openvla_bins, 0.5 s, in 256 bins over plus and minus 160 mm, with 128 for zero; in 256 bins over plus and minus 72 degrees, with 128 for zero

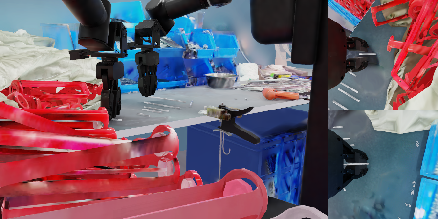R -65 -64 1294, 0 98 20, 65 -15 75, 5. L -160 17 998, 0 98 21, 27 -20 94, 20. Camera 239, 1 -98 -21

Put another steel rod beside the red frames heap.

128 128 128 128 128 128 0 128 128 129 127 128 128 0
